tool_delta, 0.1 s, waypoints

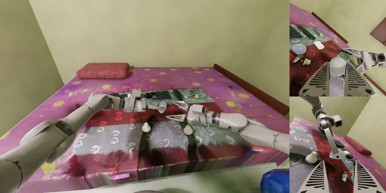R 165 478 578, -80 23 56, 39 -50 77, 91. L 101 477 593, 93 30 20, 34 -59 -73, 51. Base. Camera 615, 0 54 84, 100 0 0

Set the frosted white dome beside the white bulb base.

R493503494502492505501 L493497499503493505496 B500500500
